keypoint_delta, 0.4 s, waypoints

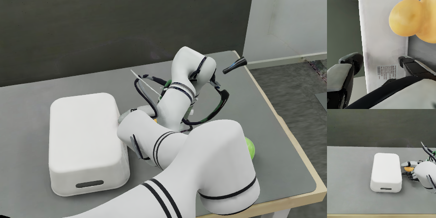R -95 797 702, -96 26 -6, 26 97 2, 64, tips 25 24 157, 22 114 166, 3 66 88, -17 69 82, -37 70 77. Camera 861, 0 71 70, 100 0 0

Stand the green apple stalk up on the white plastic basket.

R500408499497533499529539501t500499500i500501500
